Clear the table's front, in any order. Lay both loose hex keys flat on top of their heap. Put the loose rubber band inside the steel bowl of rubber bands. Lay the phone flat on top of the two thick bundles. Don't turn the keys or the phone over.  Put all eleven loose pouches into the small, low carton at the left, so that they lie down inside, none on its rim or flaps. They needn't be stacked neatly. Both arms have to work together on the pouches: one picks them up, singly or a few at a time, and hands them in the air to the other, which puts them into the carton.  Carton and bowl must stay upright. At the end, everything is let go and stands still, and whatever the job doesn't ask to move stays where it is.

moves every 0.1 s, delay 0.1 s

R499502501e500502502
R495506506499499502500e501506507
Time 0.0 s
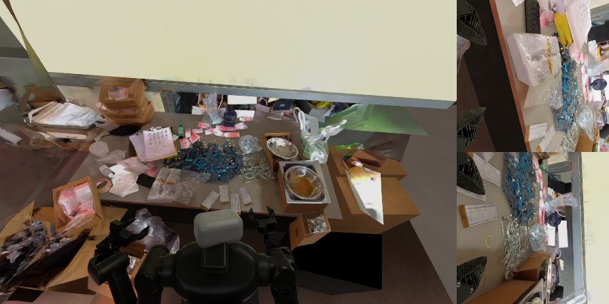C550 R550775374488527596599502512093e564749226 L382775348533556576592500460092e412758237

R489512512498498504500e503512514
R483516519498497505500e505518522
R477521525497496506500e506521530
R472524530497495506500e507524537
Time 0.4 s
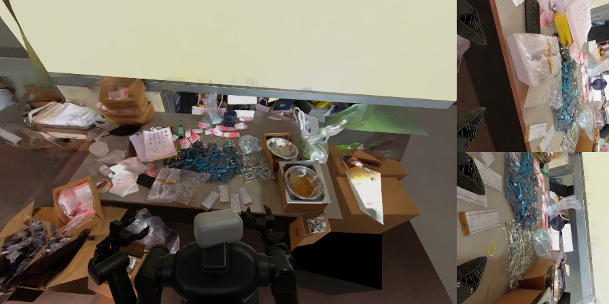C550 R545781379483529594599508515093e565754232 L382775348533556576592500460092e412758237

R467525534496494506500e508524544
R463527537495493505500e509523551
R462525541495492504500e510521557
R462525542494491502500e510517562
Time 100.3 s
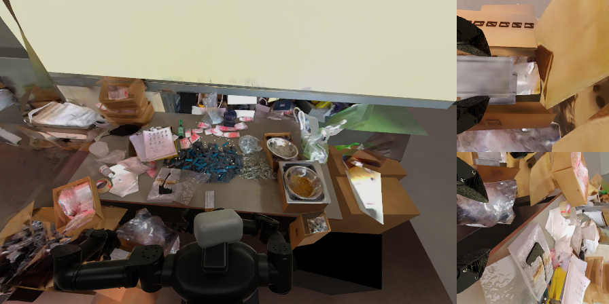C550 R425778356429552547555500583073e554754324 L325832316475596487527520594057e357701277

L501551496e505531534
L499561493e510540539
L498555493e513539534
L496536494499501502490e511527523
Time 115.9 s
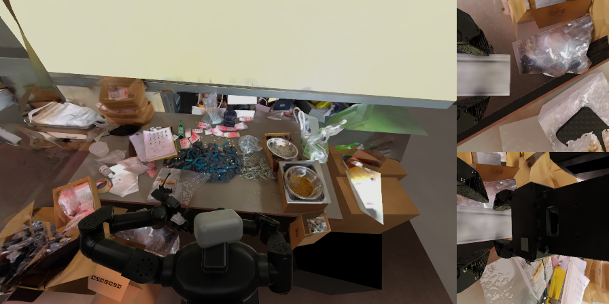C550 R425777357429552547555500583072e554754324 L417790363480597515556499583057e364701308

L472525505497496500490e495507489
L455538502496494500490e493510482
L440548496495493501490e492510476
L424555485494491501490e491509472
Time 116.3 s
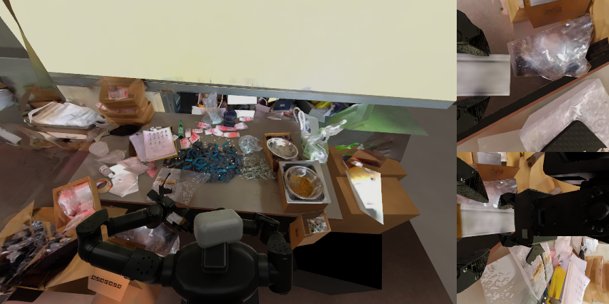C550 R426778357429552547555500583072e554754324 L405801365480597512553501585057e362703303

L412557473493490501490e491506468
L401554458492489502490e492503467
L397547444492489503490e493499467
L397537433492489503490e494495468
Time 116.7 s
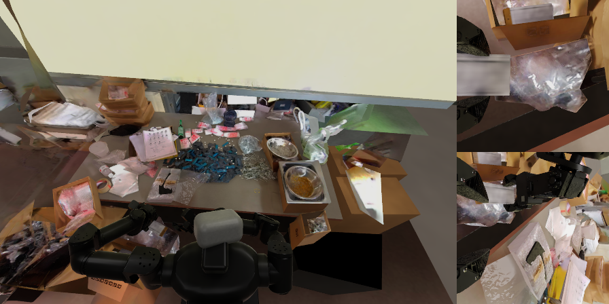C550 R425778357429552547555500583072e554754324 L371823354478598502544508590057e359705291

L402526427492489503490e496492471
L411514429494490503490e497490475
L427504435495491502490e498489479
L445498447496493502490e499490485
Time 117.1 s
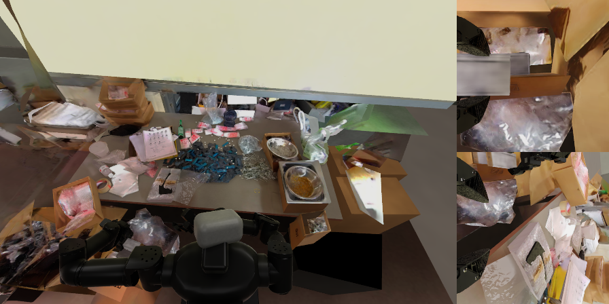C550 R425778357429552547555500583072e554754324 L335832328476597491532517593057e357703280

L467497469497496502490e499494492
L487498486e500498497
L498499496
hold
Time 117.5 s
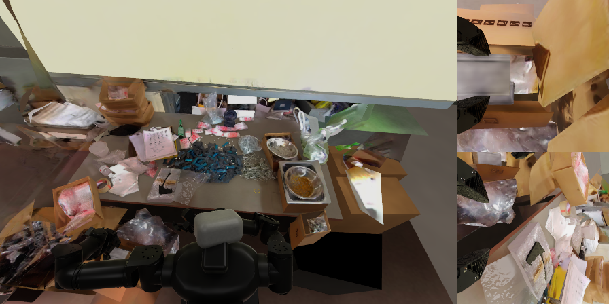C550 R425778357429552547555500583072e554754324 L324831317475596486527520594057e357701277

L500500498
L500500498
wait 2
L500508498e500504504
L501528497500499499490e502515517
L501549496e505528532
L500558493e509537538
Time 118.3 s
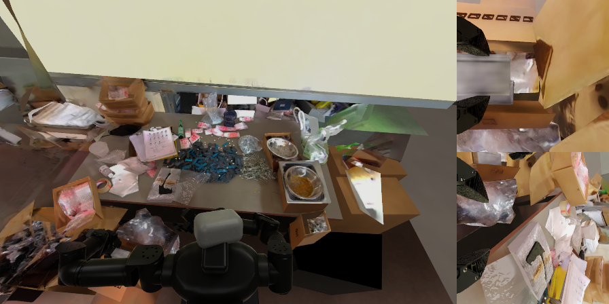C550 R425778357429552547555500583072e554754324 L324838317476596487526519595057e358704281

L498553492e512537534
L497535495499502502490e510527522
L498515496e505512509
L499504497
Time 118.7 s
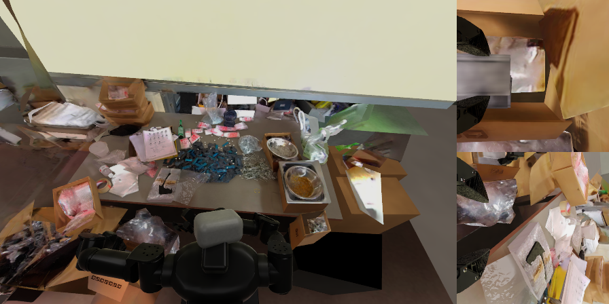C550 R425778357429552547555500583072e554754324 L324855315475596487527520594057e361716292

hold
hold
hold
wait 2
L500500501500500500515
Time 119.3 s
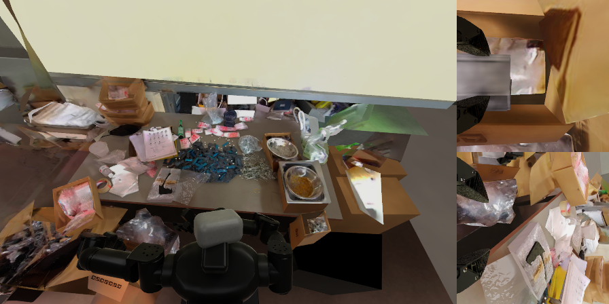C550 R425778357429552547555500583072e554754324 L323856315475596487527520594057e361716293

L500500501500500500515
L500500500500500500512
L500500500500500500505
hold
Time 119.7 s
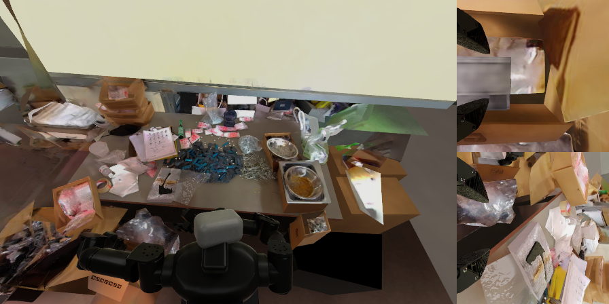C550 R425778357429552547555500583072e554754324 L323856315475596487527520594070e361715292

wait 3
L500476500500500500508
L501451500500500500508
L499438505501499500507
L503439509
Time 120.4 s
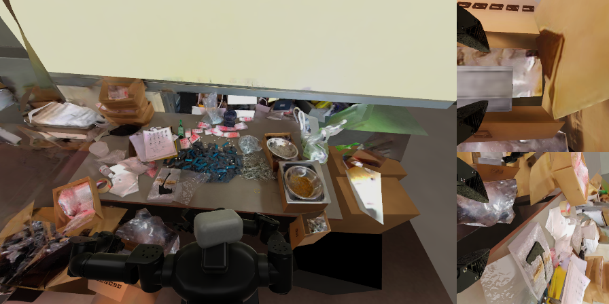C550 R425778357429552547555500583072e554754324 L323844314474595485527522594076e359708286

L504464510
L501487506
L502499500
hold
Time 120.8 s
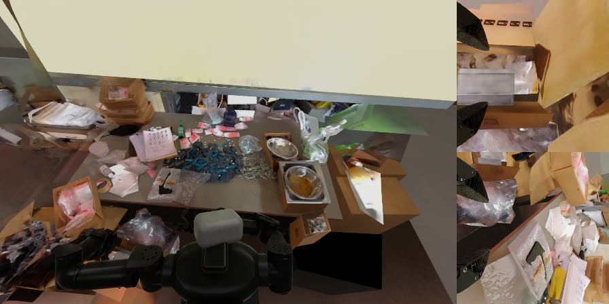C550 R425778357429552547555500583072e554754324 L324832316475596486526520594078e357701277

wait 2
R506503508499503501500e504502497
R523512529496509501500e514504492
R551527557492518501500e528507484
R583540579490527501500e540508475
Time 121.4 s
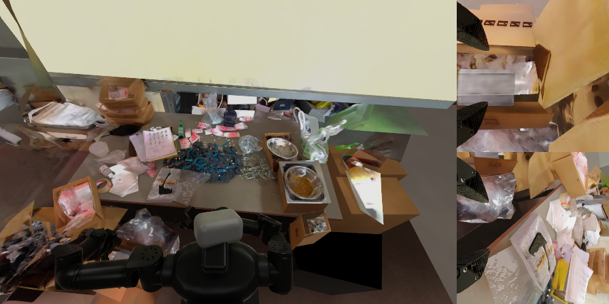C550 R432781365432553551562504578072e559755322 L324832316475596486527520594078e357701277

R616551588490533500500e549506468
R644557585491535498500e554502463
R595536548495521498500e533500476
R604532539497521497500e533496475
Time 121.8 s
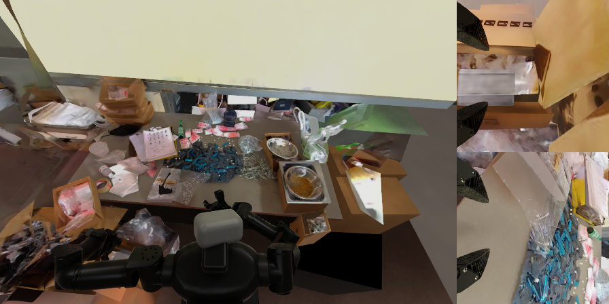C550 R477799398458560568589511545072e577756311 L324832316475596486527520594078e357701277

R637531542498526497500e541491468
R614527532498521495500e532491476
R602516519500517495500e527489479
R612509516501518495500e529486476
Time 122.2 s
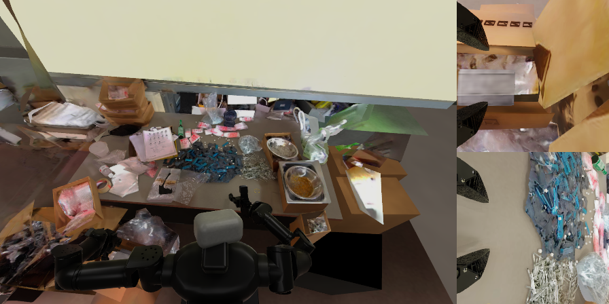C550 R520808412481563576598508518072e590753301 L324832316475596486527520594078e357701277

R625507516502519492500e530483477
R573501506502511496500e517489486
R527502499500504498500e506496494
R505502498
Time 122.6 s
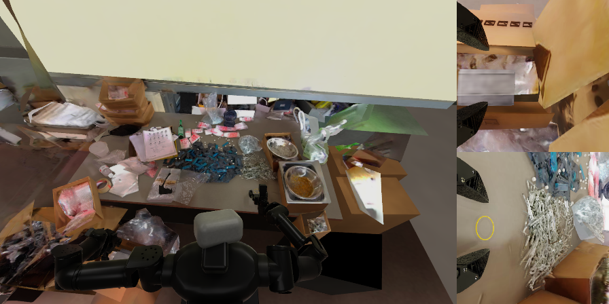C550 R557810417501561579600500499072e599748295 L324832316475596486527520594078e357701277

hold
hold
hold
hold
R499504499500501501483
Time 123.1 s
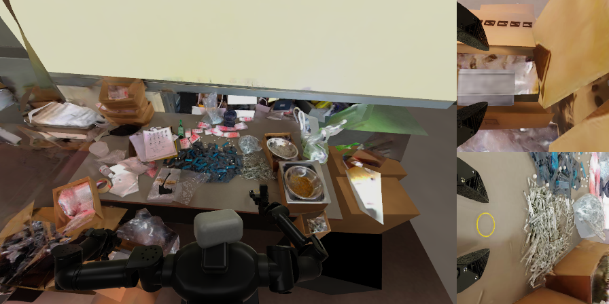C550 R558810417501562579600500499072e599748295 L324832316475596486527520594078e357701277

R499506499500503500483
R500506499500502500487
R499507499500501500495
R501508499
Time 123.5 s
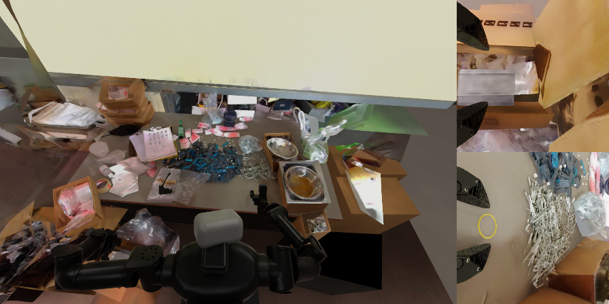C550 R557811417503561579600501496056e597749294 L324832316475596486527520594078e357701277

R500507499
R501507499
R500508500
R499507499
